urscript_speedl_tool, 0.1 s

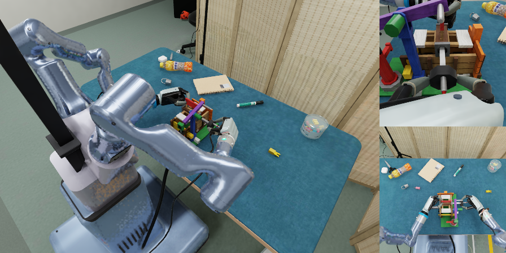R 97 679 636, -68 42 60, 67 2 74, 40, tips -6 67 134, -4 128 142, -12 86 85, -30 85 81, -49 91 78. L -11 633 731, 78 1 -62, 63 0 78, 6, tips -8 79 131, -6 112 138, 5 86 86, 23 87 81, 41 93 79. Camera 780, 0 73 68, 100 0 0

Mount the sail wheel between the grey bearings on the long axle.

speedl(in_tool([0.016, -0.001, 0.030, 0.00, 0.00, 0.00]), a=5) # right
rq_move(255) # right
set_thumb([0.000, 0.000, 0.000]) # right
set_index([0.000, 0.000, 0.000]) # right
set_middle([0.000, 0.000, 0.000]) # right
set_ring([0.000, 0.000, 0.000]) # right
set_little([0.000, 0.000, 0.000]) # right
speedl(in_tool([0.000, 0.000, 0.000, 0.00, 0.00, 0.00]), a=5) # left
rq_move(255) # left
set_thumb([0.000, 0.000, 0.000]) # left
set_index([0.000, 0.000, 0.000]) # left
set_middle([0.000, 0.000, 0.000]) # left
set_ring([0.000, 0.000, 0.000]) # left
set_little([0.000, 0.000, 0.000]) # left
